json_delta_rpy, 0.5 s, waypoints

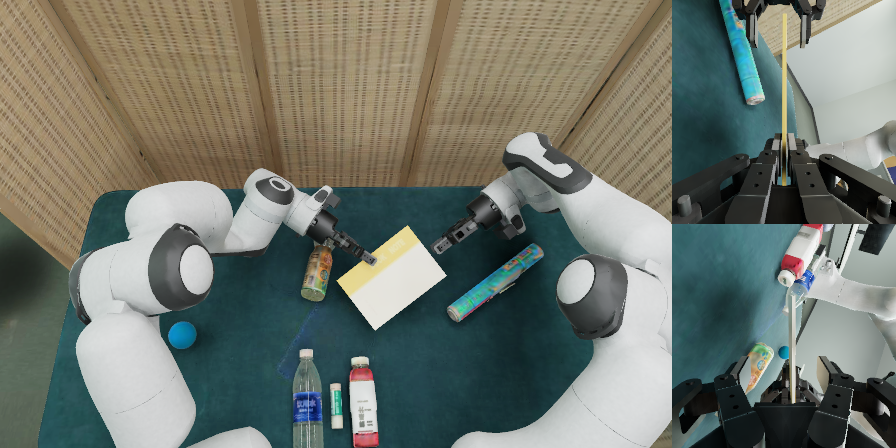R 509 -183 149, -56 77 -31, -44 4 89, 59. L 476 -19 140, -47 -85 -23, -45 1 89, 5. Camera 38 29 1158, 46 3 -89, 5 -100 -1

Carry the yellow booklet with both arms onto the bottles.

{"right": {"position": {"x": -2.3, "y": 30.0, "z": 4.0}, "rotation": {"roll": 2.3, "pitch": 0.1, "yaw": -0.5}}, "left": {"position": {"x": -0.6, "y": -3.3, "z": -0.7}, "rotation": {"roll": 0.1, "pitch": 0.0, "yaw": -0.3}, "grip": 0.00}}
